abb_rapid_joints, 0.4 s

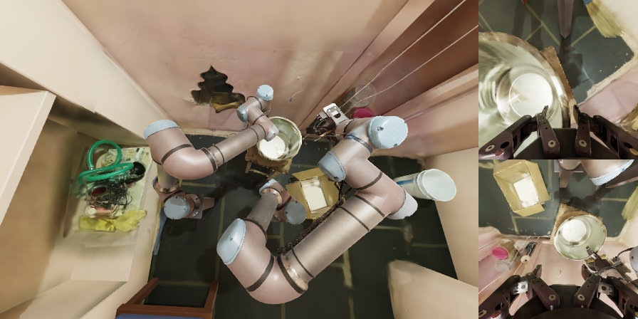R joints 46 -127 111 -94 -71 -40, 368 -363 563, 46 1 -89, 1 100 1, 88. L joints 40 -59 80 -112 -96 -9, 523 -145 282, -7 -8 -99, 64 76 -11, 57. Camera 71 -22 1146, 25 2 -97, 4 -100 -1
T_ROB_R: MoveAbsJ [45.6,-127.2,111.3,-93.6,-71.2,-40.0], vmax, fine, tool0;
T_ROB_R: g_MoveTo 87.6;
T_ROB_L: MoveAbsJ [40.4,-59.1,80.5,-111.6,-95.8,-8.8], vmax, fine, tool0;
T_ROB_L: g_MoveTo 56.7;

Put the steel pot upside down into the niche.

T_ROB_L: MoveAbsJ [40.4,-59.0,80.9,-112.2,-95.8,-8.8], vmax, fine, tool0;
T_ROB_L: g_MoveTo 16.7;
